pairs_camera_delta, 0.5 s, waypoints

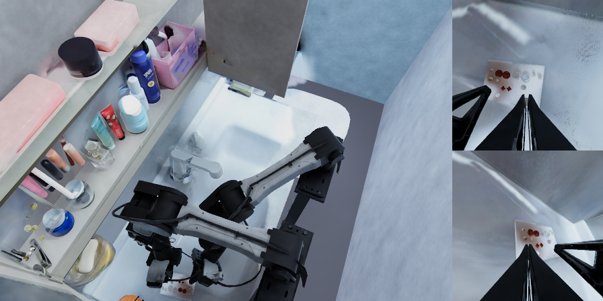R -110 428 1041, -57 82 8, -78 -52 -34, 2. L -187 411 1042, 11 88 46, -99 5 15, 7. Camera 1133, 0 -51 -86

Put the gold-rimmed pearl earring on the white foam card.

R: position x=+3 y=+1 z=+5 rotation rx=+0.7 ry=+1.1 rz=-0.1 grip=+1 | L: position x=+0 y=+2 z=+3 rotation rx=+0.7 ry=-0.1 rz=-0.3 grip=-2
